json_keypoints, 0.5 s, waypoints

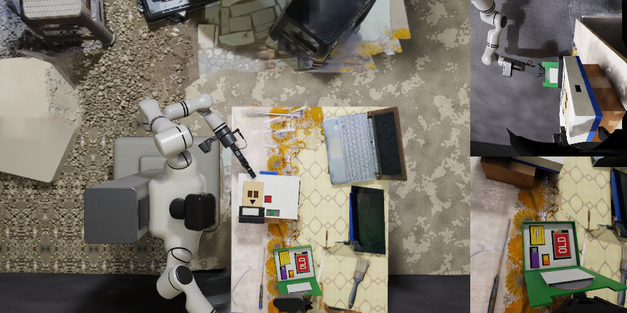R 430 -353 151, 22 18 -96, 97 9 24, 0. L 250 99 78, 58 -82 -1, 0 1 -100, 55. Camera 201 215 1998, -1 -3 -100, 100 0 -1
{"right": {"points": [403.1, -374.3, 265.7, 420.2, -354.0, 148.3, 439.5, -352.1, 153.2]}, "left": {"points": [180.9, 197.5, 78.7, 249.8, 99.7, 40.2, 250.1, 99.0, 115.0]}}

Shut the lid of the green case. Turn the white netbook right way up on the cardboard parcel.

{"right": {"points": [396.4, -329.3, 268.3, 413.5, -308.5, 150.9, 432.8, -306.6, 155.7]}, "left": {"points": [187.6, 184.8, 80.2, 256.5, 86.7, 58.6, 256.5, 86.4, 100.5]}}
